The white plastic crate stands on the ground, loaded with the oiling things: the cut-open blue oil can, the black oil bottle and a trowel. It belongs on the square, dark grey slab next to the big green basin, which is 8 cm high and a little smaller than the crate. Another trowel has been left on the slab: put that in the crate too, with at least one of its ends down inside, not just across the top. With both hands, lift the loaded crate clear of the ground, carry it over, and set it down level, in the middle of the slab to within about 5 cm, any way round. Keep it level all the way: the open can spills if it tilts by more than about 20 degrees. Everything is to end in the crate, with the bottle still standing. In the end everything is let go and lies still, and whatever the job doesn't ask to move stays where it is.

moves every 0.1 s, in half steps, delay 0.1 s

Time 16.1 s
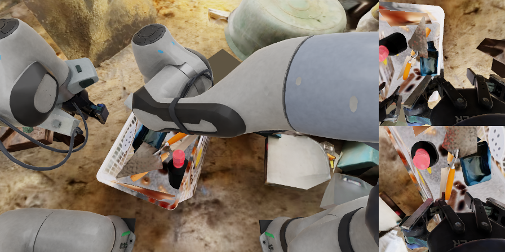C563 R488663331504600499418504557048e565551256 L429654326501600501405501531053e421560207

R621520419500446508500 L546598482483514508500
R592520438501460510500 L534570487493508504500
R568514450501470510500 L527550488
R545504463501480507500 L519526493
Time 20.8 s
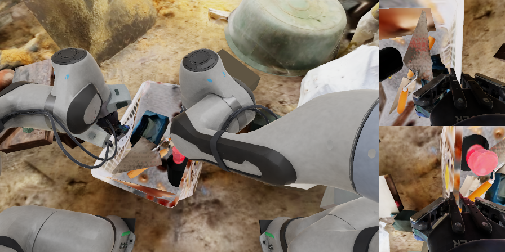C563 R505665321500600499405500532012e575550239 L436668323497600492407500537012e422554221

R549382572 L547372574
R564400594 L561390594
R577426617 L576418615
R588446631 L585442631
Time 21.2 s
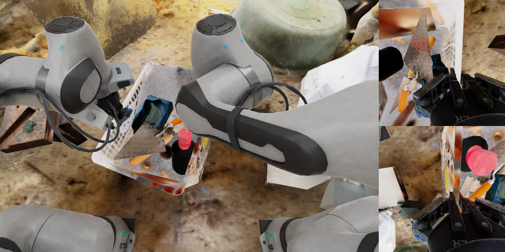C563 R513652330497600499405498532012e578550236 L444655332497600496407499537012e423553224

R593464643503500494490 L591462643494500500490
R595474650502500493490 L592474650493498498490
R592480656502500493490 L589480655494498500490
R590482660502498493490 L586482658
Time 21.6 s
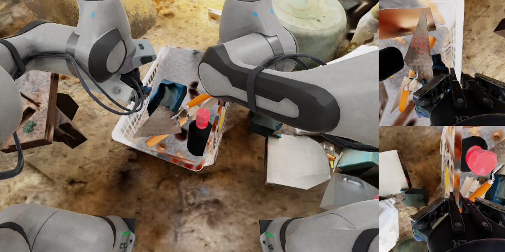C563 R527651346497600499405497532012e577549243 L458653349497600495407499537012e427550242

R587482660502498493490 L583482658
R586482661503498492490 L582480657
R584482660504498493490 L580480655
R583484658503498494490 L577478655
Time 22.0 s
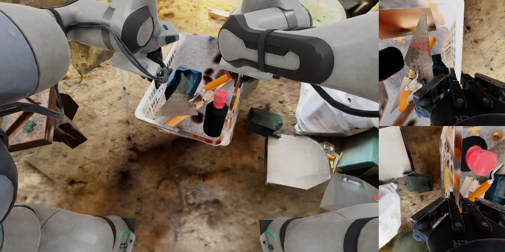C563 R539652363497600499405498532012e575550254 L471655365499600494407501537012e432551262

R583486655503498494490 L577476655
R583488655502498493490 L577476655
R579488648500500494490 L572476646
R572488641500500494490 L567478641
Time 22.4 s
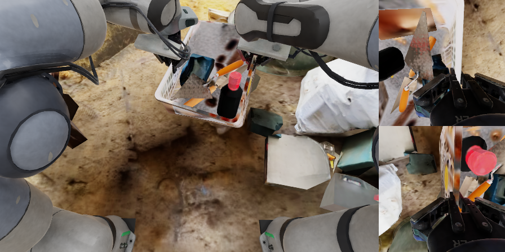C563 R553654381497600500405497532013e575553268 L484657384500600494407502537012e438558281

R560486622500500494490 L553476620500498506490
R548484606 L541472604500498506490
R530482582 L523468580500498506490
R517478561 L509464563501498507490
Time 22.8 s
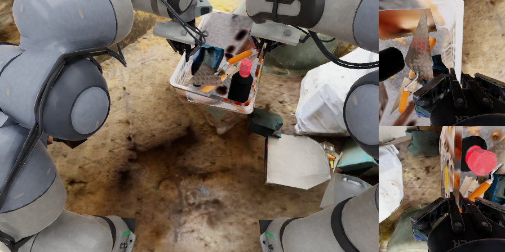C563 R564655397498600500405498532013e575557280 L496660399500600493407503537012e444569297

R504476543 L497460544501498507490
R498476530 L491458531503498506490
R495476521 L487458521503498506490
R494476517 L487458518503498506490
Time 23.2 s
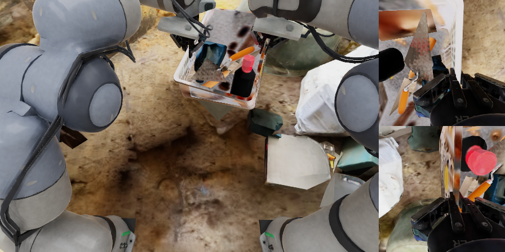C563 R566655400499600501405499532013e575559284 L497660403500600492407503537012e446573301

R494476517 L485458517503498506490
R494478517 L485460517503498506490
R494478517 L485460517503498506490
R494478517 L485460517503498506490
R494478517 L485460517503498506490
R494478517 L485460517503498506490
R494480517 L487462518503498506490
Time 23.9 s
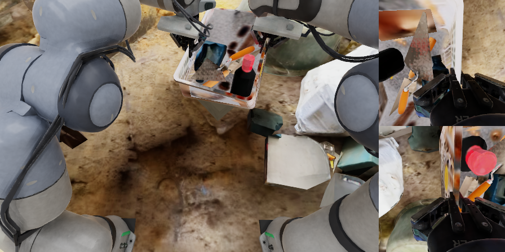C563 R565655400499600500405499532013e575559284 L497659402499600492407503537012e446573301

R495484515 L490466518504498504490
R498492513 L492474515
R501498507 L495482513
R501502504 L495486510
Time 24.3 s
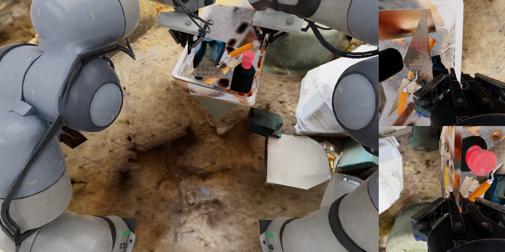C563 R565652402499600500405499531013e574560285 L496656404498600492407501536012e446573301

R501504501 L495486510
L495486510
L495486510
L495484510
L495484510
L495484510
L497486508
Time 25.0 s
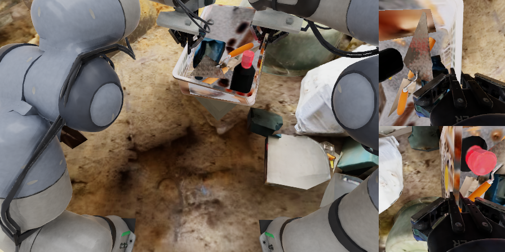C563 R565652402499600500405499531013e574560285 L496656404498600492407501536012e446574301

L497486508
L497488508
L497488508
L496486507
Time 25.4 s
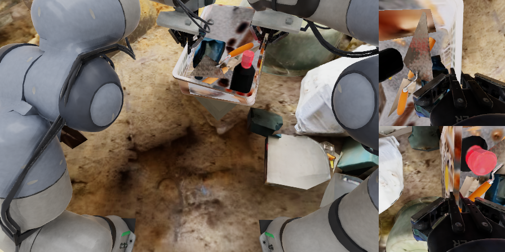C563 R565652402500600500405500531013e574560285 L496656404498600492407501536012e446574301

L496486507
L496486507
L496486507
R501508501 L496494507
R501516501 L496502507
R503526500 L497512506
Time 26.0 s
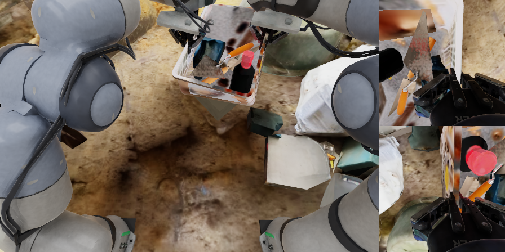C563 R565653402500600500405500532012e574560286 L496656404497600493407500536012e447574301

R503534500 L497522506
R503540500 L498528507
R503540500 L498530507
R503540500 L497530506
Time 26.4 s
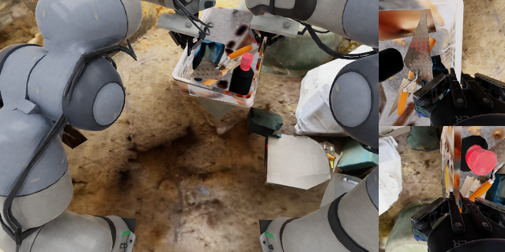C563 R564656403500600500405500533012e574561287 L496660404497600492407500536012e447575302

R501538499 L498530504
R503530497 L497524503
R502524496 L496516501
R502520493 L496512498
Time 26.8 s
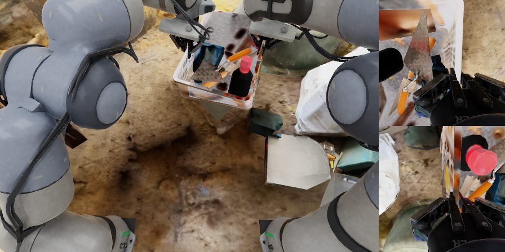C563 R565660403500600500406500533012e574561288 L496663405497600492407500536012e447576303

R502520493 L496512498
R502522493500498500534 L496514498504500499534
R502522493500498500534 L496516498504500499534
R502522493500498500534 L497514497501500499534
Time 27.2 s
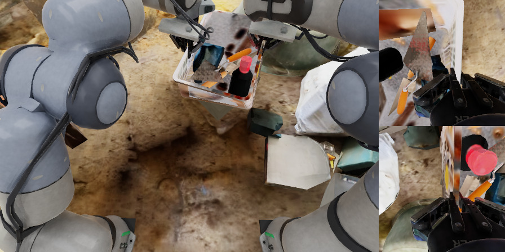C563 R564660404500600501405499533024e574561288 L496663406497600493407500536021e447576303

R503524489497498500522 L496514490500500500525
R506506486497498500510 L493500487499500501513
R506490486 L490484487
R508452485 L490450487
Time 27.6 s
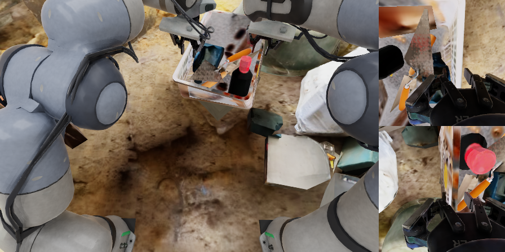C563 R564659404500600502405499532046e574561287 L497661407498600495407500536046e447575302

R508420485 L488420484
R517396462493498498500 L480400467
R524386444493498498500 L472392450
R533404427493498498500 L465412431493500501500
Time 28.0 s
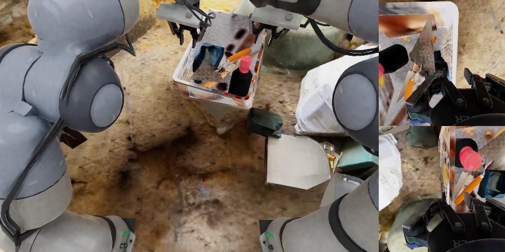C563 R564647404499600503405498532046e575559284 L496648406497600496407499536046e446572300

R539426416493498498500 L461432421493500501500
R536460425493498498500 L465466425492500500500
R532488434493496498500 L469492433490500498500
R524512453493496498500 L473516448490500498500
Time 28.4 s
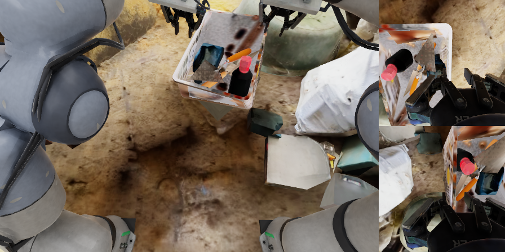C563 R567630396499600504406498534046e576555275 L493632398496600497407498536046e444566293

R519524465493494498500 L478528463490500498500
R516528474492494500500 L481532471492500497500
R515526478493494498500 L487532477492500497500
R516524479493494498500 L486530480492500497500
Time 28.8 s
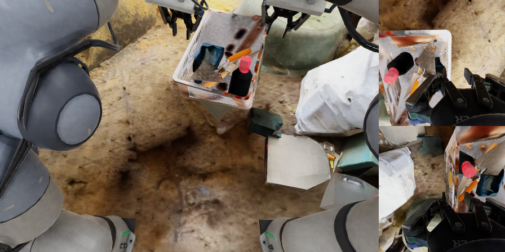C563 R568630394499600503406498534046e577554272 L492632396496600496407498536046e443564290

R515524481493494498500 L488526481494500497500
R515524481493494498500 L488526481494500497500
R515524481493494498500 L488526481494500497500
R515522481493494498500 L488526481494500497500
R515522481493494498500 L488526481494500497500
R515520483494494500500 L489524483494500497500
